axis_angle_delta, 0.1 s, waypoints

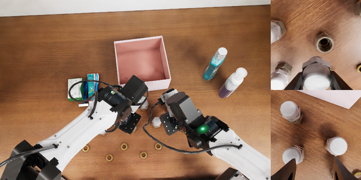R 248 -91 87, 45 24 -86, 46 -89 0, 44. L 224 61 94, 5 -5 -100, -56 -83 1, 31. Camera 18 17 894, 37 0 -93, -4 -100 -2

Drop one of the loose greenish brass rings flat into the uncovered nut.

right position: 0.6 -1.8 -0.1; rotation: -0.10 0.11 -0.99 3.4; gripper: 4.4
left position: -0.4 -1.4 -2.0; rotation: 0.44 0.45 -0.78 1.0; gripper: 1.9
